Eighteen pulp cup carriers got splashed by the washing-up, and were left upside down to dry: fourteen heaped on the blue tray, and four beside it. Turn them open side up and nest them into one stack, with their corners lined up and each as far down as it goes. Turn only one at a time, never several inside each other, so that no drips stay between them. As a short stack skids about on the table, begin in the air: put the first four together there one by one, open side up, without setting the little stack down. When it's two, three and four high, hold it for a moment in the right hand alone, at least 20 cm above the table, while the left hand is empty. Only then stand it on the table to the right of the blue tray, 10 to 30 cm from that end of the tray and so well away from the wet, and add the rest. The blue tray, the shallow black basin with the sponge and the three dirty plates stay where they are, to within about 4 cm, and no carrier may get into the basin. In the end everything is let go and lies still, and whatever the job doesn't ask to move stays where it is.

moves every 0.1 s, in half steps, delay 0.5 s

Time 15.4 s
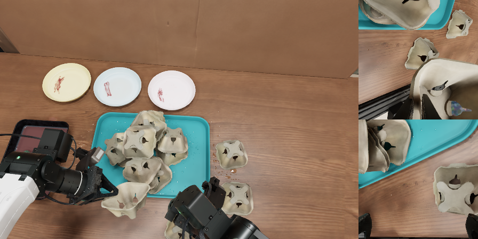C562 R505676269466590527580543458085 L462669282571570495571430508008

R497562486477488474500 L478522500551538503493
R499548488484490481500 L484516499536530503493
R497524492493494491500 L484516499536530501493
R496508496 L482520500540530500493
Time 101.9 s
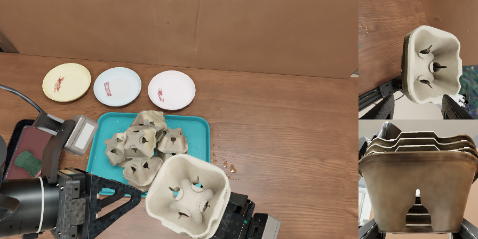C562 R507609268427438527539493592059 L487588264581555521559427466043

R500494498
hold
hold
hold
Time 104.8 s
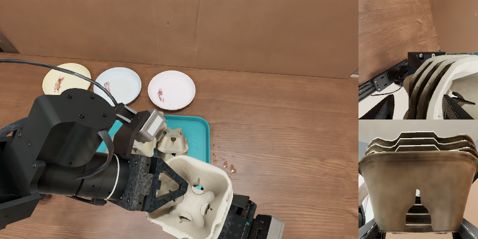C562 R507606266427436524537493592058 L501598269580560502558425468040

L500500502500500500489
L500502502500498500489
L500502502500498500491
L500502502500498500492
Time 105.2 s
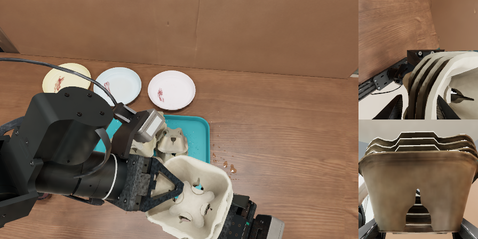C562 R507606266427436524537493592058 L501598269580560501557425467025

L500502502500498500493
L500504502500498500495
L500502500500498500504
L500504500
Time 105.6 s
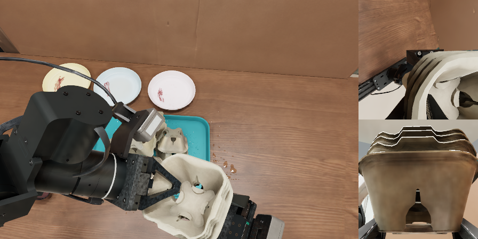C562 R507605266427436525538493592058 L501597269580560501557425467014

hold
hold
hold
hold
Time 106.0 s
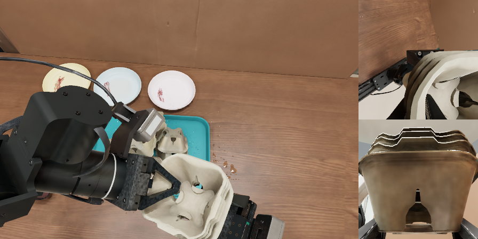C562 R507605266427436525538493592058 L501598269580560501557425467014

hold
R500502498500500498528
R500502500500500498528
R500502498500500498514
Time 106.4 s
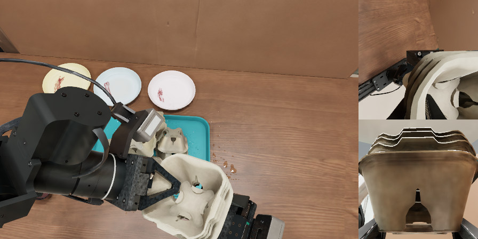C562 R507605266427436525538493592058 L501598269580559501556424467014

L502496498
L502496498
L502496498
L502496498
L502496498
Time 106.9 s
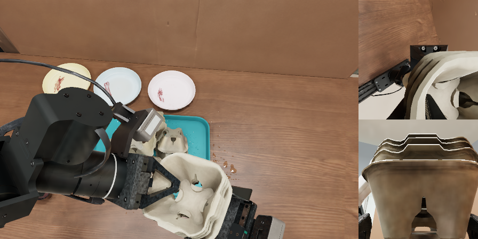C562 R507605266427436524537492592085 L501598270580560502558425468014

R512526503500506500500 L502496498
R525552506498512498500 L502496498
R548554518492526497500 L500496498
R563540528487534495500 L500494498
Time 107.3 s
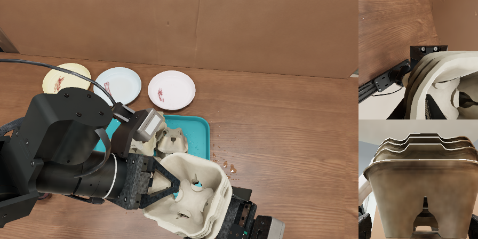C562 R507606266427436524537493593085 L501598270580560502558425468014

R573514529488538497500 L500494498
R571510534484536498500 L500496498
R569506532482534498500
R569496530482534498500
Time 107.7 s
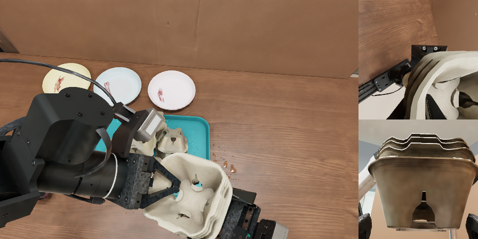C562 R511610267429437530545492589085 L501599270580560502558425468014

R569488526484532498500
R567482524486532497500
R563486524486528499500 L517522512500498502500
R559490529484526501500 L534542525500498504500
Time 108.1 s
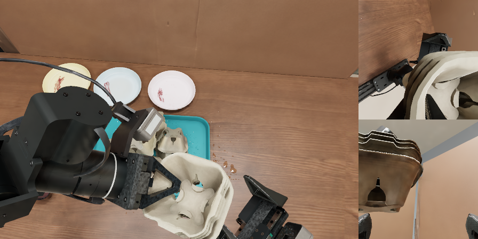C562 R526611273440440552569494572085 L501598269580560502557425467014

R546494524486520503500 L539554527499496506500
R544492522490520501500 L541564528497494508500
R548490522492522501500 L545568534497492508500
R557490527492526501500 L550574538497490510500
